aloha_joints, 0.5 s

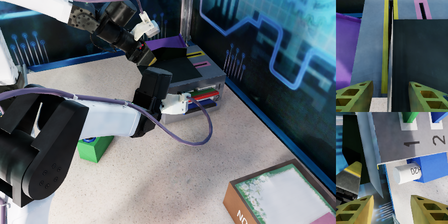R joints 36 111 72 12 -26 77, 392 77 150, 38 83 -41, -17 -37 -91, 40. L joints -13 90 66 -17 -8 -7, 445 227 176, 76 -3 -65, -4 -100 0, 38. Camera 160 -514 658, 32 67 -67, 91 -41 3
[-0.224, 1.577, 1.156, -0.295, -0.144, -0.129, 0.41, 0.626, 1.934, 1.249, 0.203, -0.453, 1.347, 0.43]

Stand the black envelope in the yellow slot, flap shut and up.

[-0.223, 1.559, 1.307, -0.451, -0.138, -0.132, 0.43, 0.626, 1.934, 1.249, 0.203, -0.453, 1.347, 0.43]
